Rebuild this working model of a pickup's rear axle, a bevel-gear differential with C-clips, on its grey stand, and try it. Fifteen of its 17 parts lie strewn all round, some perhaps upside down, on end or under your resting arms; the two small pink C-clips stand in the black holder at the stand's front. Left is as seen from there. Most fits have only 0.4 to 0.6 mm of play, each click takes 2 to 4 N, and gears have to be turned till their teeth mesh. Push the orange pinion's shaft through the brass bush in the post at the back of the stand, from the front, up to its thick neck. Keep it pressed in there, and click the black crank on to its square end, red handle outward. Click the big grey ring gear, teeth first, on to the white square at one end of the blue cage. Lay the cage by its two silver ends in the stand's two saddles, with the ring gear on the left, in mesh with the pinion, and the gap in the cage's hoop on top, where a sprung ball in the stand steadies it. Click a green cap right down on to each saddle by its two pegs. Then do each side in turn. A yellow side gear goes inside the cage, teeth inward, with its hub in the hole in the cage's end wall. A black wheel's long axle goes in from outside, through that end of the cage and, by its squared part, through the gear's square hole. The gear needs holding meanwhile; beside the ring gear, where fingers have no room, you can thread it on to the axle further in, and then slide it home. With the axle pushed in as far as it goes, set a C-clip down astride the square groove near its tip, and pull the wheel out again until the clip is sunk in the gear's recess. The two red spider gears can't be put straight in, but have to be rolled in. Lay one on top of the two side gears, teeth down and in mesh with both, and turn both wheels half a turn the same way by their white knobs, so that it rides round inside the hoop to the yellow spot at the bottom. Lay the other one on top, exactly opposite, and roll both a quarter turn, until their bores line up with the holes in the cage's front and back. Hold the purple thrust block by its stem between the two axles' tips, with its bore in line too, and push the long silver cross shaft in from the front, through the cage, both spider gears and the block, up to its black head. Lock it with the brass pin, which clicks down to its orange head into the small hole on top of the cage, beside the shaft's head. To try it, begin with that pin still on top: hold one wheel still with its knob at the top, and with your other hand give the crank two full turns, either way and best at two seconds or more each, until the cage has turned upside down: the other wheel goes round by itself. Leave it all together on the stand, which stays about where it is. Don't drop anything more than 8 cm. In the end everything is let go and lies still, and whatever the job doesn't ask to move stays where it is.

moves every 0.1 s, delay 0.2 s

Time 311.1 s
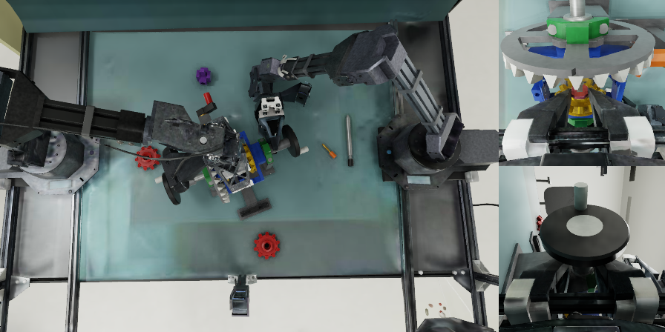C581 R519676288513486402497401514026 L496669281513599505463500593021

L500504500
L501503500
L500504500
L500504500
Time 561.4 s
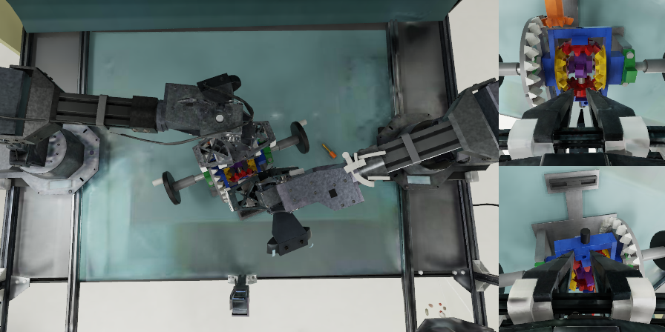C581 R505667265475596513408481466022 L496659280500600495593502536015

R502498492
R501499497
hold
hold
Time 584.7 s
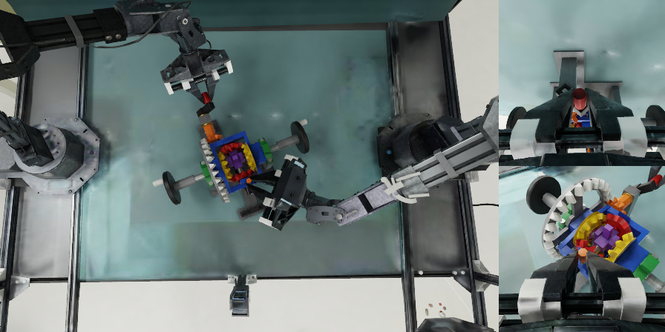C581 R502665269420552531538503592010 L477673319515590460593501537013

R499506499
R499506500
R499506500
R499506500
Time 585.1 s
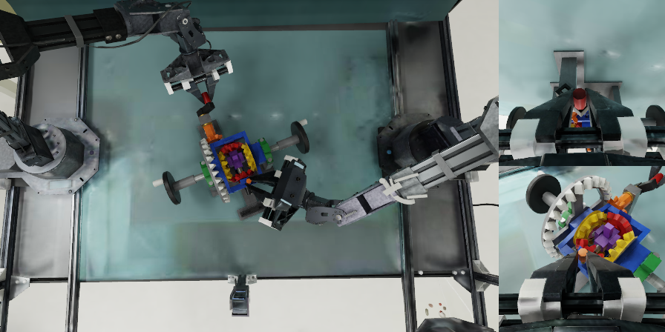C581 R502666268420551532539503592010 L477673319515590460593501537013

R499507500
R499507499
R499509499
R500500500
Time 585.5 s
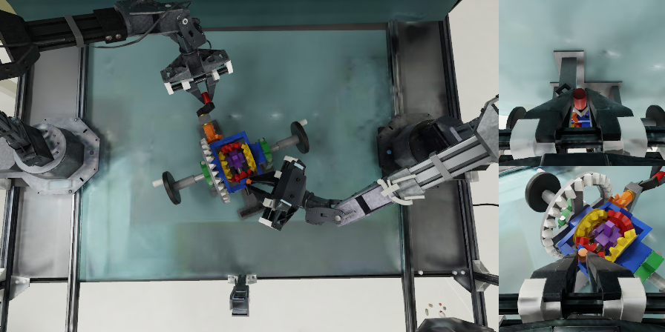C581 R502667268420551532538503592010 L477673319515590460593501537013

R500500500
hold
hold
hold
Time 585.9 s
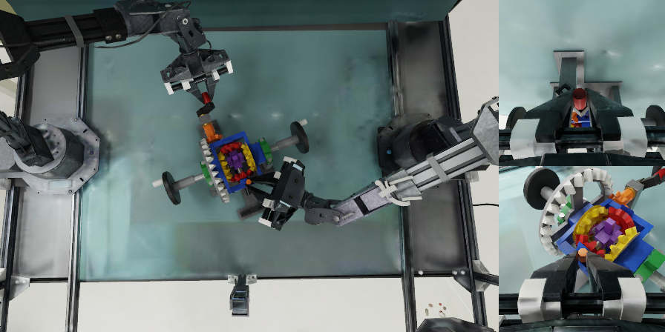C581 R502669268420551532538502592010 L477673319515590460593501537013

hold
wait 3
R500499500500500501514
hold
R500499500501500501496
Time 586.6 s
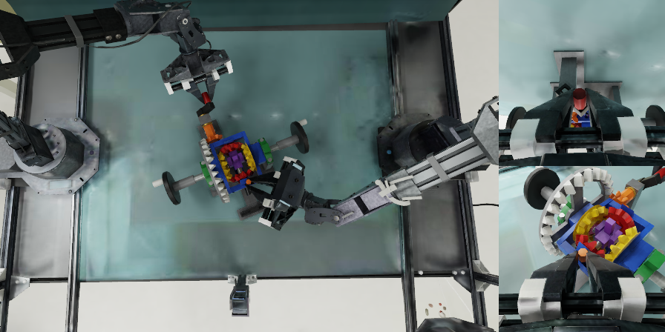C581 R502669268420552531538503592014 L477673319515590460593501537013

R499499500501500500491
R499499500501500500495
hold
hold
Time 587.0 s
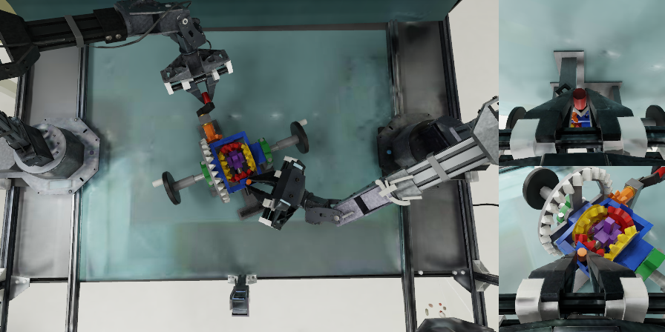C581 R502669269420551532539503592013 L477673319515590460593501537013

hold
R499498499500500500507
R500500500500500500507
hold
hold
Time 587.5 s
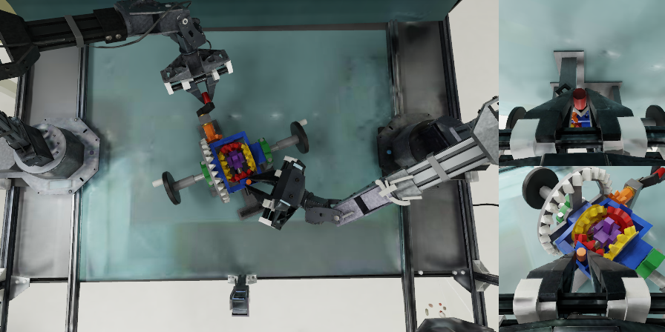C581 R502669269420552532539502592019 L477673319515590460593501537013

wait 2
R507494497
R515490493
R521486490
R522488491
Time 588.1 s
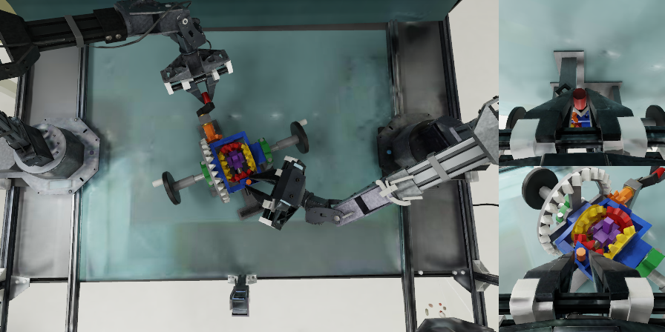C581 R503667268420551532539503592019 L477673319515590460593501537013

R520492494
R513496498
R516495497
R521491495
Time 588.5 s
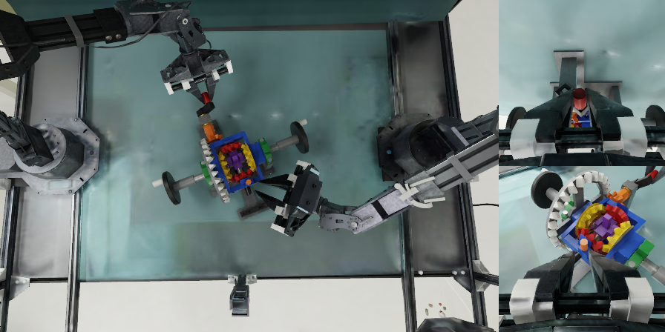C581 R509663265420551532539504592019 L477673319515590460593501537013

R517493494
R511498497
R506502501
R504503502
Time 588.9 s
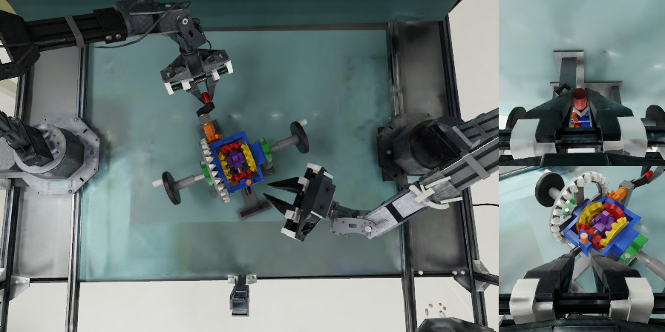C581 R512660263420551532539504592019 L477673319515590460593501537013

R504502501
R504502501
R503501500
hold
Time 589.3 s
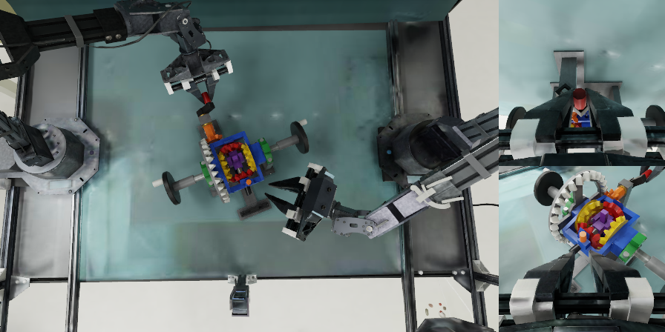C581 R513661264420551532539503592019 L477673319515590460593501537013

hold
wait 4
L501500499
L501499501500500500514
L501500500500500500514
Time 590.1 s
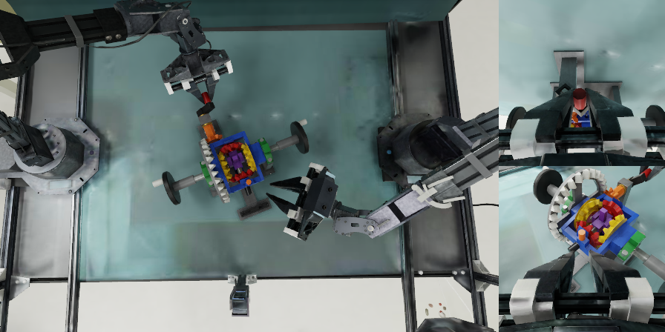C581 R514661264420551532538503592019 L477673319515590460593501537013

L501500501500500500509
hold
hold
hold
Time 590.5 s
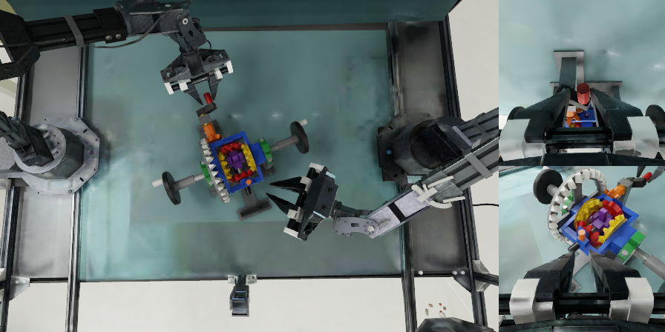C581 R514661264420551532538503592019 L477673319515590460593501537025

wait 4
L497486504
L494473510501501500500
L494469511
L492467505505504497500
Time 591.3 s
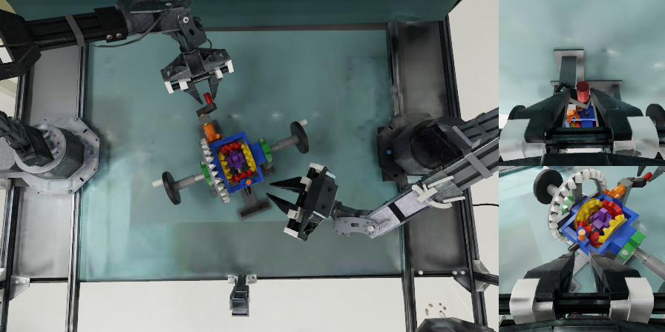C581 R514661264420551532538503592019 L477671319514590459594502535025

L490468496508509495500
R495494510497507497500 L488470485512514493500
R490488521495514494500 L486474475513517494500
R484482529491519492500 L485479471514518494500
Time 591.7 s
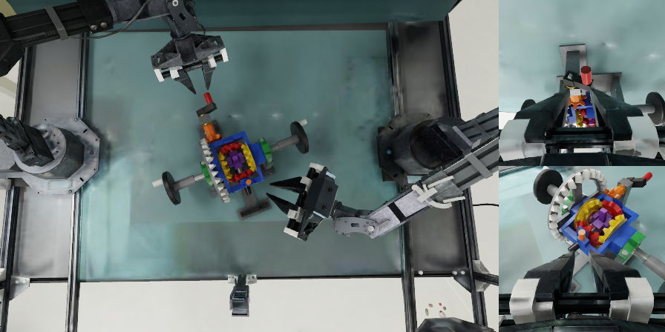C581 R513660265423554534541502591019 L473660319514593466597494525025

R483480533489521492500 L485481471514518494500
R483482532487519491500 L485483472514518494500
R483484530486518491500 L484486473514518494500
R483487529484516490500 L485488474514518494500
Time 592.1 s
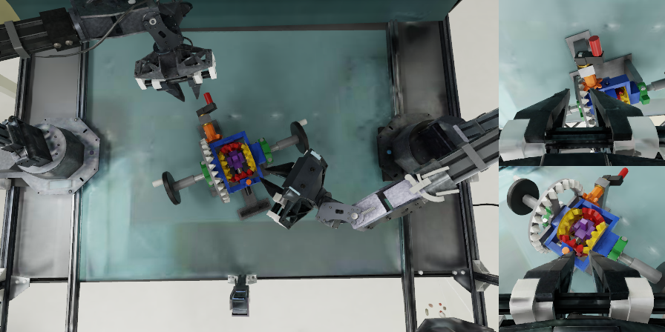C581 R508654275438566543561506579019 L468653310515597479599485502025

R482489529483515490500 L485490474514519494500
R482491529481513490500 L485494473514519495500
R481492528480512491500 L485495474515518495500
R480495529479510492500 L485499474515518495500
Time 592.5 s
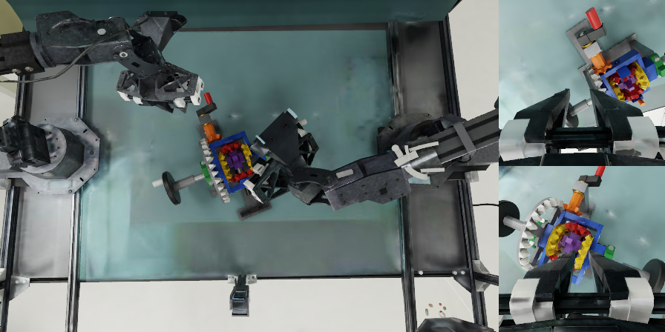C581 R504651284453579539573510568019 L464649302519598490596480480025

R480496529479508492500 L486501475514518494500
R480500530478505493500 L486505475514518495500
R479500530477504495500 L486507476515518495500
R479504530476503497500 L486510475515519495500
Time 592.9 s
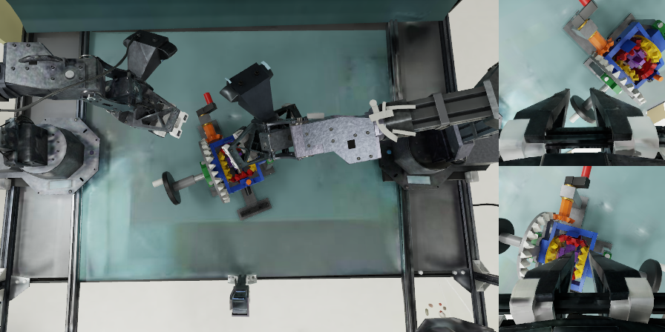C581 R499650294466592522580516558019 L459648293525597502588478457025

R479505529476502498500 L486512475515519495500
R479507528475500500508 L487514475515519495500
R480509528476499502508 L487516475514518495500
R479510528476499504508 L487519475515519495500
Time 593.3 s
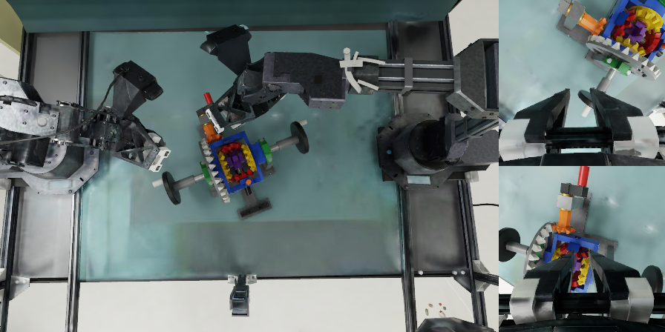C581 R494653304472596495581526552023 L454651284533594512574482436025

R480511527476499505505 L487520475515519495500
R480510527476499508500 L487521475515519495500
R480511526477498509500 L487522475515519495500
R485505519485500507500 L491516485511513497500
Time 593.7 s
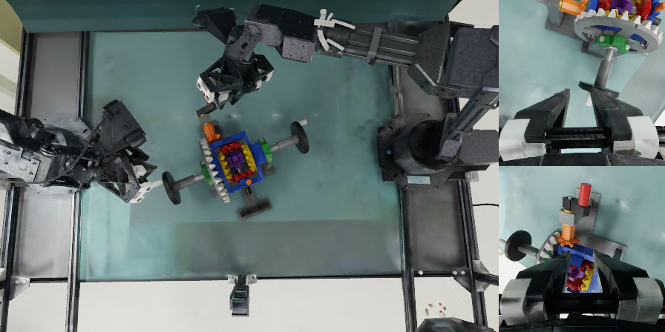C581 R488659313469588465578545544031 L449657273544588519556490418025

R486503516487500508500 L492516487510512497500
R486502513487499509500 L493516489510511497500
R487503515487500509500 L492517486510512498500
R490500515491502507500 L495514490508509499500
